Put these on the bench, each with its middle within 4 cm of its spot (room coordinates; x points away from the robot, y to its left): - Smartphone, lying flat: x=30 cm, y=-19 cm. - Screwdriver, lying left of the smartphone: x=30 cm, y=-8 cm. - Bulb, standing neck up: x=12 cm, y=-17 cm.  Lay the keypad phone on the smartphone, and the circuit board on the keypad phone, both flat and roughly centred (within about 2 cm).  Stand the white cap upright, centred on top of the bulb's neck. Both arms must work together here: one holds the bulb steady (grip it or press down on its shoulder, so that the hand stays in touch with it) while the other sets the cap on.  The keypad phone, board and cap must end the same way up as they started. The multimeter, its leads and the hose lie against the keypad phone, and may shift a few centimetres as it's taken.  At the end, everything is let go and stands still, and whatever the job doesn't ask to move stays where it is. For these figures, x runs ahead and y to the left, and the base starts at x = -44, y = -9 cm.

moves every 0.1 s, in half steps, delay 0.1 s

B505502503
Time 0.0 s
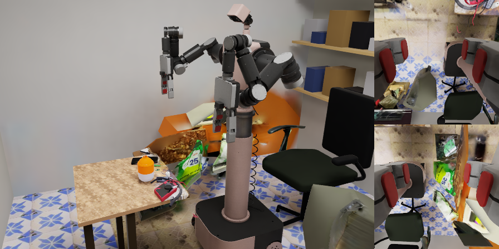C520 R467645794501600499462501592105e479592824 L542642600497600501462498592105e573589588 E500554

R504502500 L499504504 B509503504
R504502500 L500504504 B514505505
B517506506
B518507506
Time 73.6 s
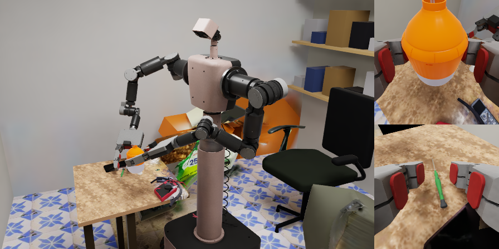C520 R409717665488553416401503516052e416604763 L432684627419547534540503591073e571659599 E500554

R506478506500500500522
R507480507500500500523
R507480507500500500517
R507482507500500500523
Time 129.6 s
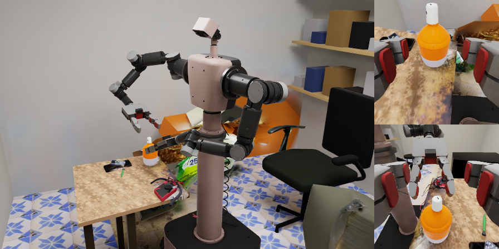C520 R446668696550522416414502449106e423594794 L456695684448550570581503558106e558652579 E500554

L511488486
L503496495e508504505
Le505504510
hold
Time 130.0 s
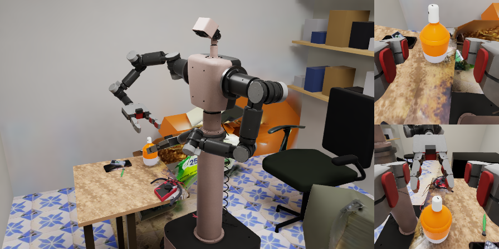C520 R446668696550522416414502449106e423594794 L459693680448550569581503558106e560652577 E500554

hold
hold
hold
hold
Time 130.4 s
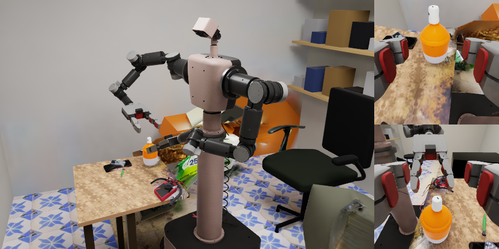C520 R446668696550522416414502449106e423594794 L458693680448550569581503559106e561653577 E500554

hold
hold
hold
hold
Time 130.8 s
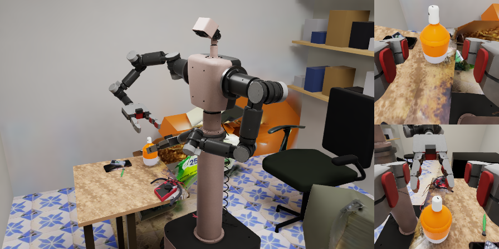C520 R446668696550522416414502449106e423594794 L458693680448550569581503559106e561653577 E500554

hold
hold
hold
hold
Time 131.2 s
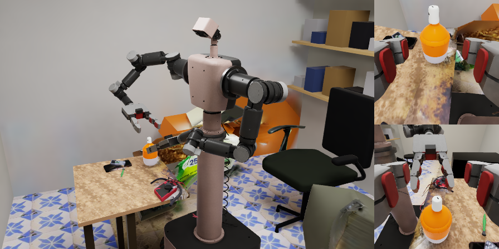C520 R446668696550522416414502449106e423594794 L458693680448550569581503559106e561653577 E500554

done
